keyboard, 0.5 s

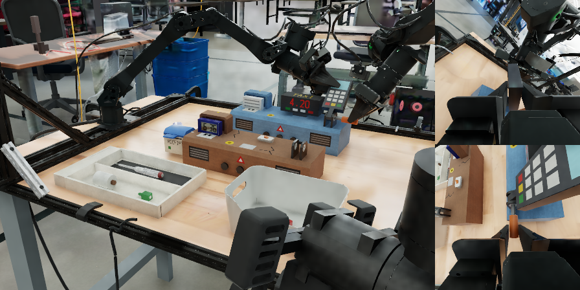R 336 326 954, -54 84 7, 52 26 82, 14. L 311 269 1043, 65 25 -72, -38 -70 -60, 18. Camera 426, 0 38 92, 100 1 0

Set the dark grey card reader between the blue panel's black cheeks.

R> a3 w1 x14 L> x18
